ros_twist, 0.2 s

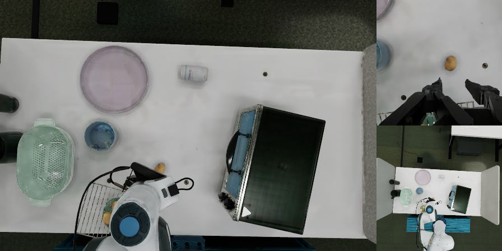R 344 128 129, 1 1 -100, -39 -92 -1, 47. Camera 504 28 935, 4 -2 -100, 2 -100 3

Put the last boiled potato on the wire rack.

twist: {linear: {x: 0.019, y: -0.020, z: -0.071}, angular: {x: 0.02, y: 0.00, z: -0.09}}
gripper: {position: 0.048}
